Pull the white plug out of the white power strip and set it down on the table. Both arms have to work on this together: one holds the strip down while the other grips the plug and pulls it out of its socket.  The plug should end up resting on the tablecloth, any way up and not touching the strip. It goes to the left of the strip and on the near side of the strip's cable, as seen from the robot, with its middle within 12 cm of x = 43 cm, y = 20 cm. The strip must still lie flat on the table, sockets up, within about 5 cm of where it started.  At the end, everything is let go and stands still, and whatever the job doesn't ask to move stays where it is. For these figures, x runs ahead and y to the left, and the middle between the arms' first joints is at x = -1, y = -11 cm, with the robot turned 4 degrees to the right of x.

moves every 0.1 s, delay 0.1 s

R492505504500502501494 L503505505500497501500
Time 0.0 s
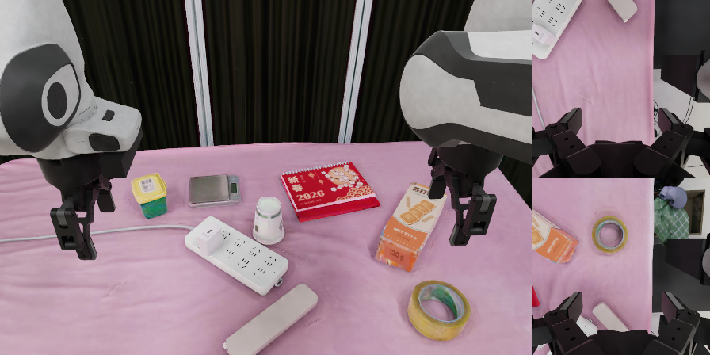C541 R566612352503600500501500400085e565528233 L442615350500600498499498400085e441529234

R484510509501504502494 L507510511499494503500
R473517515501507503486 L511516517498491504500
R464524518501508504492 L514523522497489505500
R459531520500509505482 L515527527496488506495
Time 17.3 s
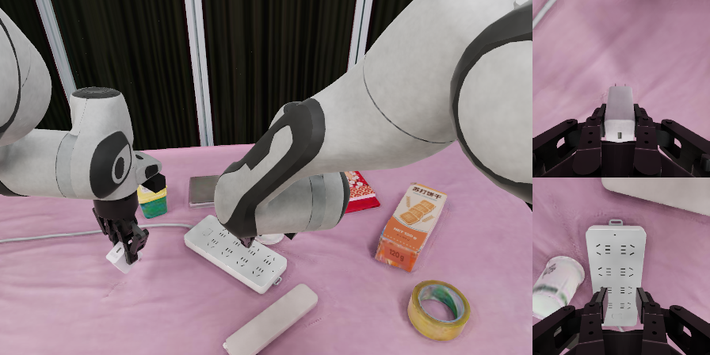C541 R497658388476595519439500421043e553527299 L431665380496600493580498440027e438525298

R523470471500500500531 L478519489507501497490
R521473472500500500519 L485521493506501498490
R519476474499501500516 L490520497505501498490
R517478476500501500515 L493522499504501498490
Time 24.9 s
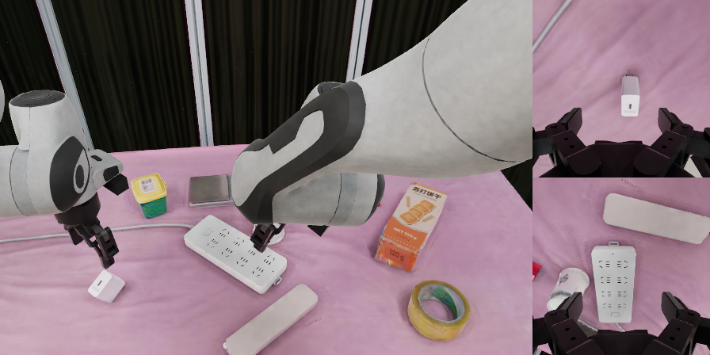C541 R505647379476595519439500421085e557522281 L420659378497600500579503439085e437523289

L509499490499500497500
L509499490499500497500
L509499490499500497500
L509499490499500497500
L508499490499500497500
L507498491500501497500
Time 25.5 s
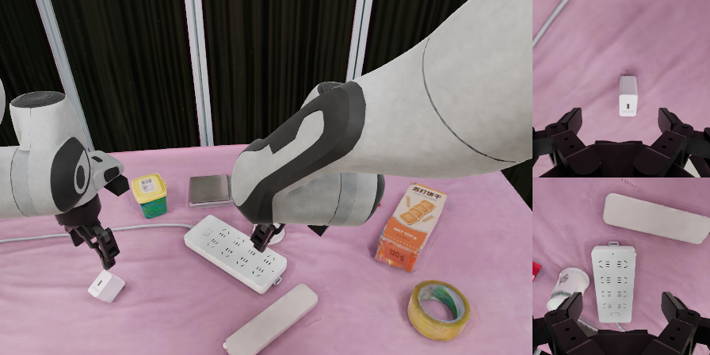C541 R505647379476595519439500421085e557522281 L421660378498600500580502440085e437523289

L504497493
L503496495
L502495496
L502495496
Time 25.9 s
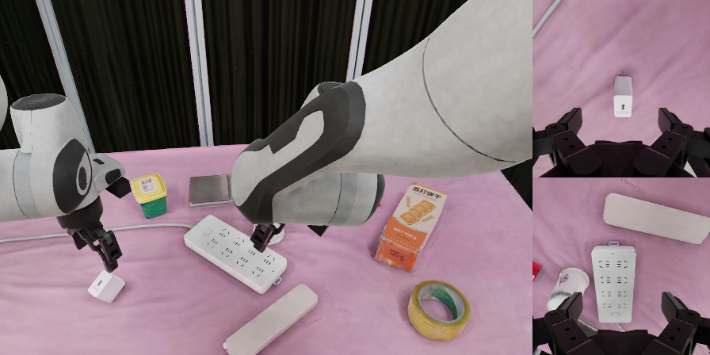C541 R505647379476595519439500421085e557522281 L422661377499600499579500439085e438523289

L502495496
L502495496
L502495496
L501495496
L500496497
L500497498
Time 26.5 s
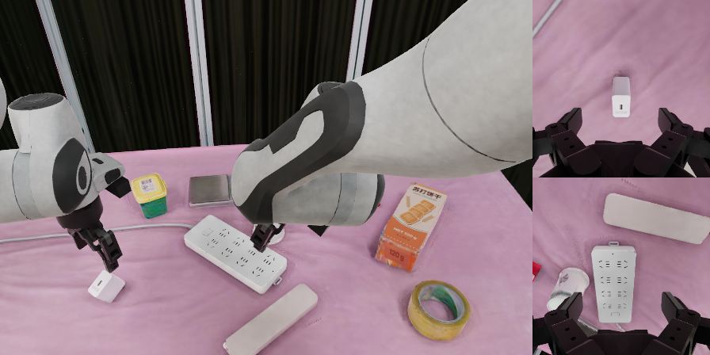C541 R505647379476595519439500421085e557522281 L423660376500600500579500439085e438522288

hold
hold
hold
L499502500
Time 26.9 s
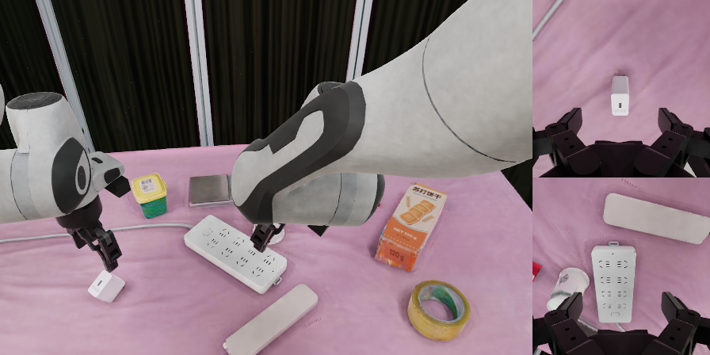C541 R505647379476595519439500421085e557522281 L423659376500600500579500439085e438522286

L499502500
L499502500
L499501500
L499501501
L499501501
L499501501
L499501501
L499501501
L499501501
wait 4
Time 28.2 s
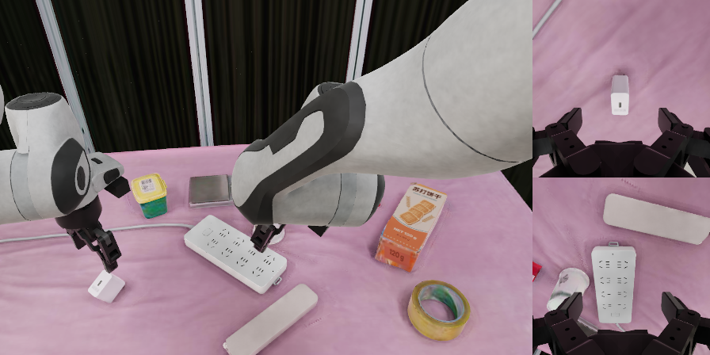C541 R505647379476595519439500421085e557522281 L423659376500600500579500439085e438522286

hold
hold
hold
hold
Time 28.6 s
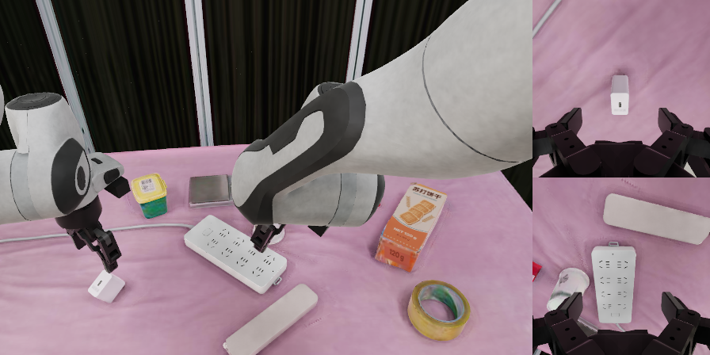C541 R505647379476595519439500421085e557522281 L423659376500600500579500439085e438522286

done
